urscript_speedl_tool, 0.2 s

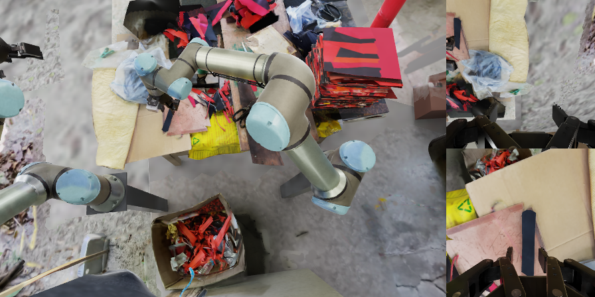R -258 1002 473, 1 100 -7, -98 3 22, 45. L -602 629 473, -7 89 45, -99 -2 -13, 87. Camera 1043, -1 96 28, 100 1 0

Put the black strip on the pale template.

speedl(in_tool([0.000, 0.021, 0.093, 0.00, 0.00, 0.00]), a=5) # right
rq_move(126) # right
speedl(in_tool([0.000, 0.000, 0.000, 0.00, 0.00, 0.00]), a=5) # left
rq_move(2) # left
